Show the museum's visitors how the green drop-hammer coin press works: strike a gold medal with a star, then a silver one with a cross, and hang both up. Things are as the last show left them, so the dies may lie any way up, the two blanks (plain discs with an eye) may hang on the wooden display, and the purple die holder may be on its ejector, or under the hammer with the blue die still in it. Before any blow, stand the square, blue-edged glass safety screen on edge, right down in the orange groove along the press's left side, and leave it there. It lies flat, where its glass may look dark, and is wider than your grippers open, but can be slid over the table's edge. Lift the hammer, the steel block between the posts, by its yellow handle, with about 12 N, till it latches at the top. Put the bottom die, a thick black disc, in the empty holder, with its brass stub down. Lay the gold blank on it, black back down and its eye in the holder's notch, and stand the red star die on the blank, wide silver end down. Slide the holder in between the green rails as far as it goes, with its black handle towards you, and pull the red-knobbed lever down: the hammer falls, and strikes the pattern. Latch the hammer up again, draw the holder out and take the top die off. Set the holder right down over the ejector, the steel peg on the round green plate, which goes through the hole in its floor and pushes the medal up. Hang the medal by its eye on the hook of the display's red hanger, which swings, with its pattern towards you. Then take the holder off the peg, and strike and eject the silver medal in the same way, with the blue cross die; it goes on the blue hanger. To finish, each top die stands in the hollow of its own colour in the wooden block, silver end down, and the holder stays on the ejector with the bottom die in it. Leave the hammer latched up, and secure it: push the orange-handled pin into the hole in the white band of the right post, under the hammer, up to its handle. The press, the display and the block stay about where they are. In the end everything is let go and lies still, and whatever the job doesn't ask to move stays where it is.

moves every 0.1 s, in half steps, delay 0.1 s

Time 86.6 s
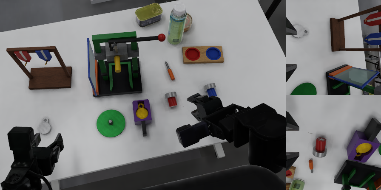C567 R534708330469579553464438570040e615624261 L428698302502565576600501497053e388621195

R488508510507472475505
R485506511507470475500
R485506511507470475500
R487506514507470475500
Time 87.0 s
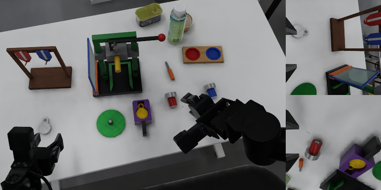C567 R531709331472582551440444557044e612623267 L428698302502565576600501497053e388621195

R485508511507470475500
R487506512507470475500
R485506511507470475500
R487504514507470475500
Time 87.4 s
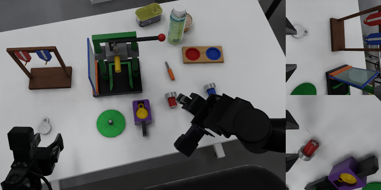C567 R528711333476584549420455539044e608621272 L428698302502565576600501497053e388621195

R487506512507470475500
R487506512507470475500e478498520
R485506511507470475500
R485504513507472477505
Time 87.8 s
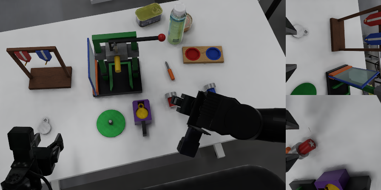C567 R526712334481585548406470517044e604620277 L428698303502565576600501497053e388621195

R485504513507472477505
R492502509505482485500
R494502509505484487500
R493506507506480483500
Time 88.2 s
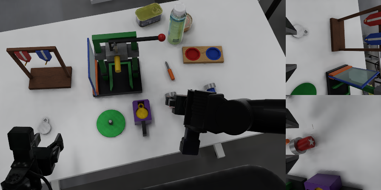C567 R523713336485586549402482500049e599619281 L428698303502565576600501497053e388621195

R490504508505482485500
R490502508503480484500
R492504509504478480500
R492502511506482483500
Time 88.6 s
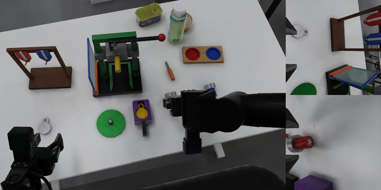C567 R521714337488586549401495485049e595618284 L428698303502565576600501497053e388621195

R495500505504492493500
hold
hold
hold
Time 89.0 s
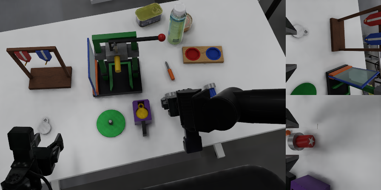C567 R520715337489586550402500479049e592617286 L428698303502565576600501497053e388621195

R502516502
R502526502
R500532498
R500526498
R500520498
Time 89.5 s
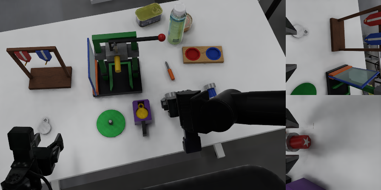C567 R520719338489586551402500479049e591619286 L428698303502565576600501497053e388621195

R500518498
R498518498
R500518498
R500516498
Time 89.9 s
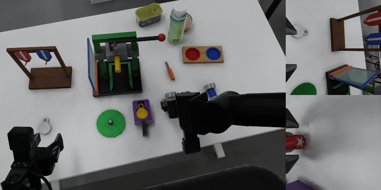C567 R520722338489586551402500480049e589620286 L428698303502565576600501497053e388621195

R501510496500498500491
R499506496500498500491
R500504498500500500460
R500502498500500500460
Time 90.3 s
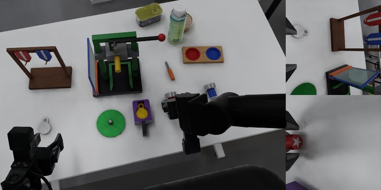C567 R520723338489585551402500479036e589621286 L428698303502565576600501497053e388621195

R500502498500500500470
R500502498498500500475
R500500498498500500475
R500500498500500500475
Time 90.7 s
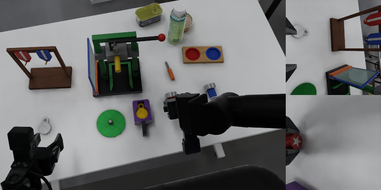C567 R520723338489585551402500479026e589621286 L428698303502565576600501497053e388621195

hold
hold
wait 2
R498474498497506505490
R496448497494510511490
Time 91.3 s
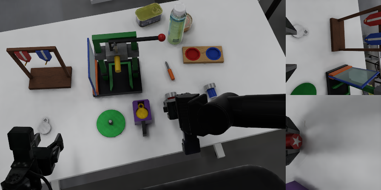C567 R520723337489586550402499480026e589621285 L428698303502565576600501497053e388621195

R489450504492518519490
R484468507491526525490
R484484499490528527490
R487488495488526526490
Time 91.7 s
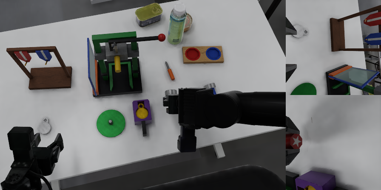C567 R518716337484587546401485494026e594619284 L428698303502565576600501497053e388621195

R487486495486526528490
R488484500488526528490
R488484498488528526490
R487486495488528526490
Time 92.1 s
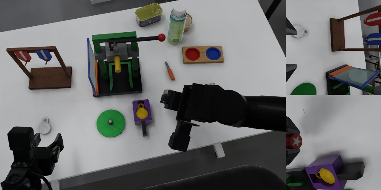C567 R516713336475588541407467515026e598621281 L428698303502565576600501497053e388621195

R484486497488526528490
R488486498488526526490
R490486498488528526490
R487486495488528528490
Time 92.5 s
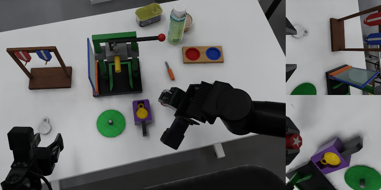C567 R513711334466586539420452536026e600624277 L428698303502565576600501497053e388621195

R487486495488526526490
R486486497486526526490
R488486498486528526490e508524471
R490486498488528526490e506526469
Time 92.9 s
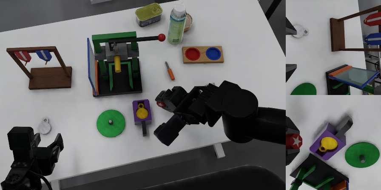C567 R510708333458582538439443555026e602627273 L428698303502565576600501497053e388621195

R487490493488528528490
R489490496488528526490
R488490498486526526490
R486490497486526528490
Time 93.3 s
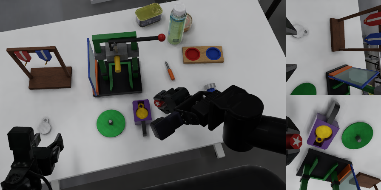C567 R508706332450577540463439570026e603631267 L428698303502565576600501497053e388621195

R486492497488528528490
R485494495488528526490
R485496493486526526490
R485496495486526526490
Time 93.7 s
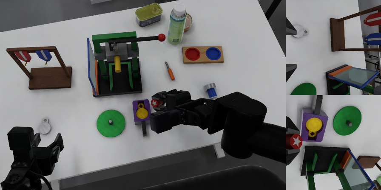C567 R505705331444570543489442581026e603635262 L428698303502565576600501497053e388621195

R486498497488528526490
R485498495488526528490
R487500493486526528490
R489500496486528526490
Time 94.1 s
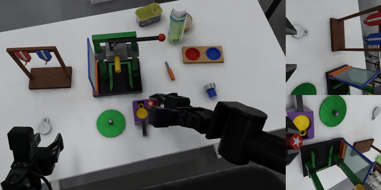C567 R502704330439563548516450585026e601640256 L428698303502565576600501497053e388621195

R489500496486528526490
R489500496486528526490
R488500498486528526490
R489502496486526528490
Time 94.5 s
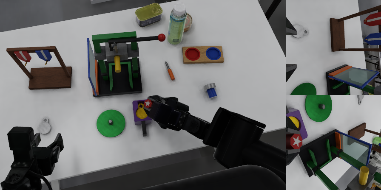C567 R500704329438557555541464584026e598645248 L428698303502565576600501497053e388621195

R489502496486526528490
R491504496486528526490e469528451
R489502496486528526490e465526450
R491502494486528528490
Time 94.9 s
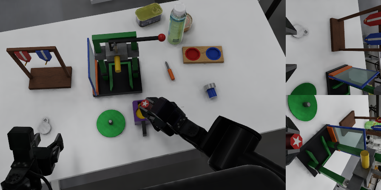C567 R497704328439550561561481577026e593650240 L428698303502565576600501497053e388621195

R493502496486528526490
R491504496486528526490
R491508496490520518490
R496516497494512511490
